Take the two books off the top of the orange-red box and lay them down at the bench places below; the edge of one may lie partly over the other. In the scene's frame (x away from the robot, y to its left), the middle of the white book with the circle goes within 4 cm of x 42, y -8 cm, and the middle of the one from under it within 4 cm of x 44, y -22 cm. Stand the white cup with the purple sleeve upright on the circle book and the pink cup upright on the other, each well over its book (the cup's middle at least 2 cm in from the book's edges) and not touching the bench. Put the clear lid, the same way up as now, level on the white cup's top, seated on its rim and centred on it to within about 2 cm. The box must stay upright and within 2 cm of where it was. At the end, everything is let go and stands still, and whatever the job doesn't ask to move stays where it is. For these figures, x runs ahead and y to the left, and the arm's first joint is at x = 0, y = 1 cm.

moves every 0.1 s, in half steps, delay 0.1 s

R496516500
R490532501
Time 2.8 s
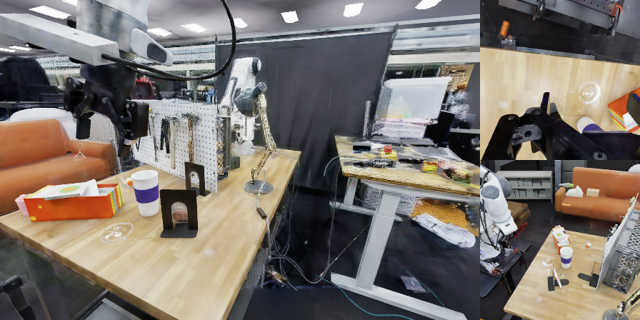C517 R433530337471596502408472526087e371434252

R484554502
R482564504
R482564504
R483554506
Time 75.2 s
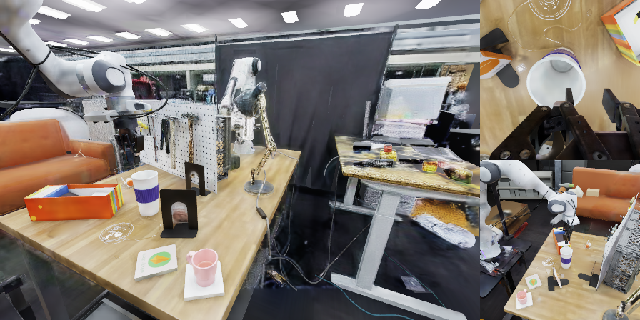C517 R401563422507600497414507551040e381444319

R509508513498494502500
R503508514
R499506510
R495504507
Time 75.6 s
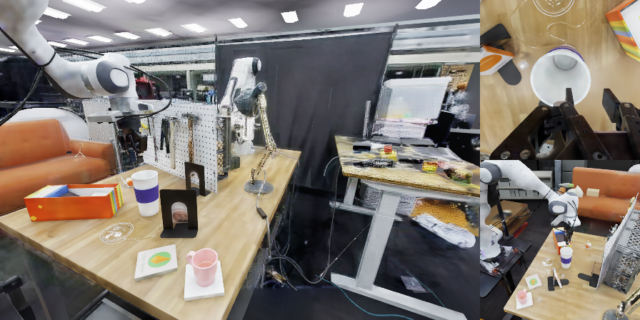C517 R403564423507600497413508549040e381445320

R492502503
R494498501
R496498498
R498498496
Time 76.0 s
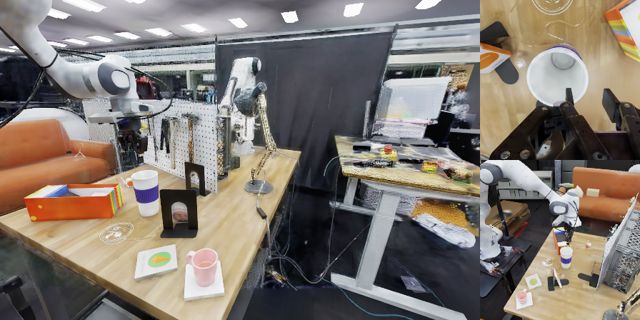C517 R402565424507600496413507548040e381445321

R500498496
R498498496
R498498496
R498498496
R498498496
R498498496
R498498496
R498498496
R498498496
R498498496
R498498496
R500498496
R500498496
R500500496
hold
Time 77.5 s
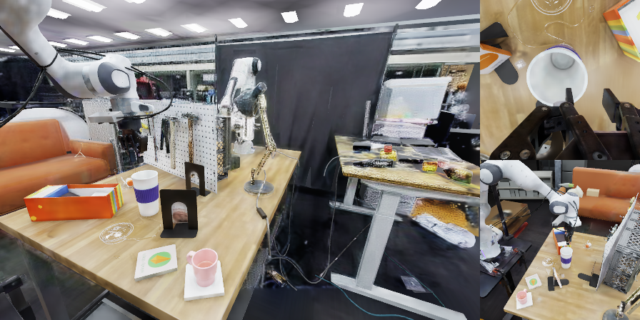C517 R402564424506600496413507548040e381445321

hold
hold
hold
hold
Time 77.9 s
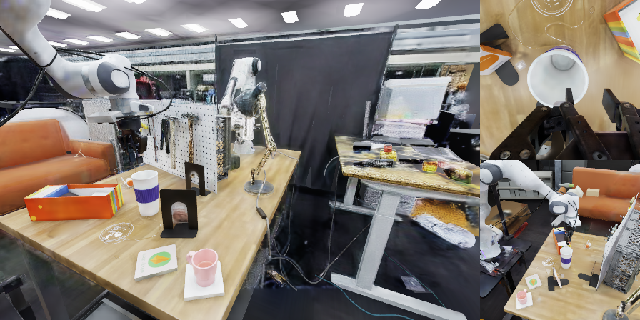C517 R402564423506600496413507548040e381445321

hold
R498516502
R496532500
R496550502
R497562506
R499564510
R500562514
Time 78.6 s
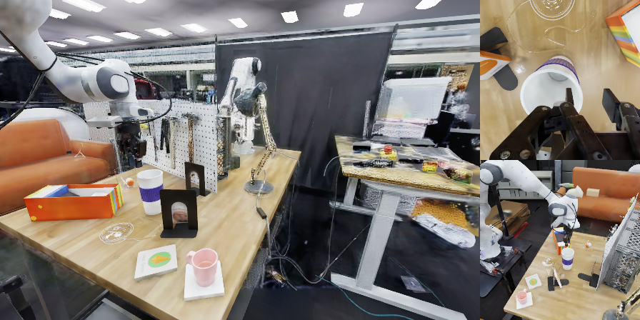C517 R402570422506600495413507548040e382446322

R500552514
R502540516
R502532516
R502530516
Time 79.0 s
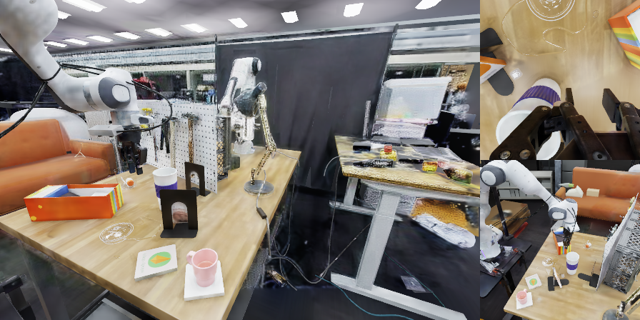C517 R402575421505600495412507548040e382448324

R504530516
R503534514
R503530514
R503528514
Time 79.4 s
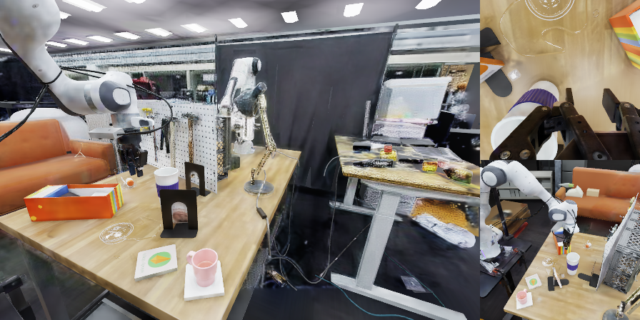C517 R401577422505600495412507548040e382448325

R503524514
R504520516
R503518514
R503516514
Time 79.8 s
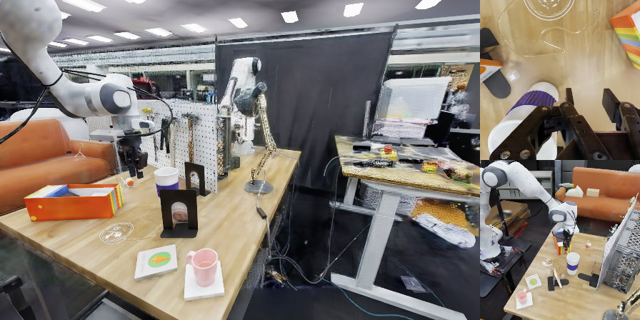C517 R401579422505600495412507548040e382449326

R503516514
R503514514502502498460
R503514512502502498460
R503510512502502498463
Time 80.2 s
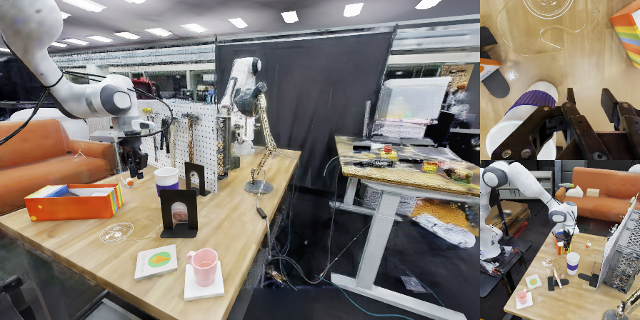C517 R401580422505600496412507548031e382449326

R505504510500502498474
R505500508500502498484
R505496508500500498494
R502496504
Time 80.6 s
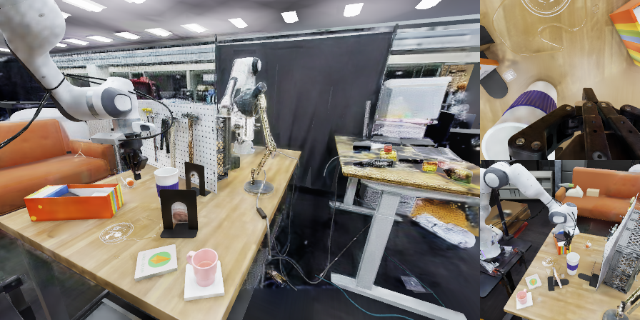C517 R402581423505600497413506549000e382450327

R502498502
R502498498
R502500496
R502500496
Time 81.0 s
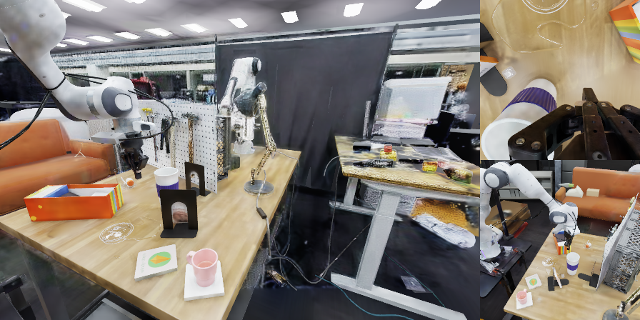C517 R402581424506600497413506548000e382450327

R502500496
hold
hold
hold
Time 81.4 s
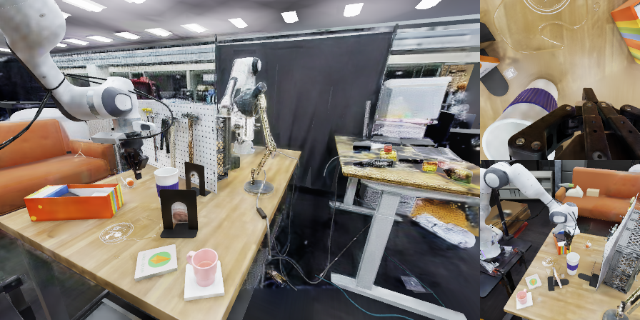C517 R402581423506600497413507548000e382450327

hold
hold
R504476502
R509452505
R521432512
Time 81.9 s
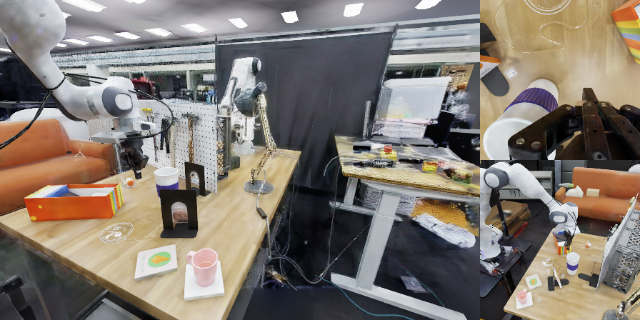C517 R402579424506600496413507548000e382450327

R534416514
R546422519500500502540
R553436520500498502540
R551454521500496504537
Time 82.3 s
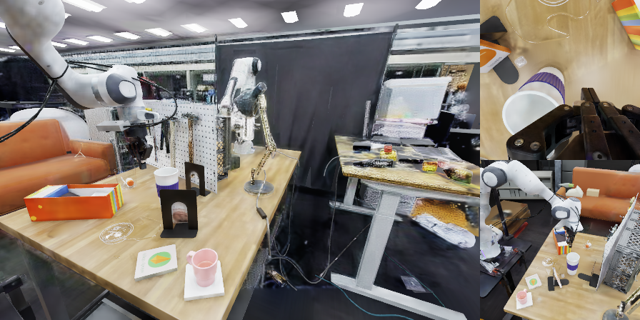C517 R408569427508600496414509551013e383449326

R544468519500494504527
R534478516500494504517
R526490517500494504508
R520498518501494506500
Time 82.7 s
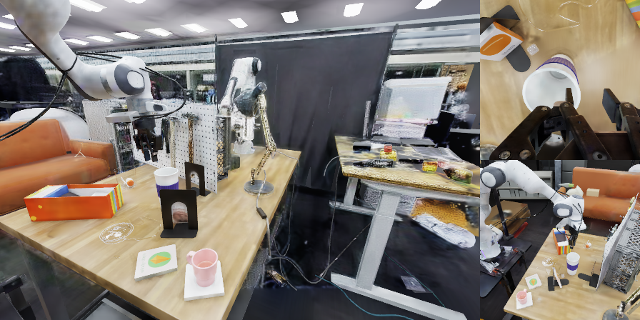C517 R415564429508600496414509551040e385449326

R518502516501494506500
R518504516501494506500
R516502514501494506500
R513504513501494506500
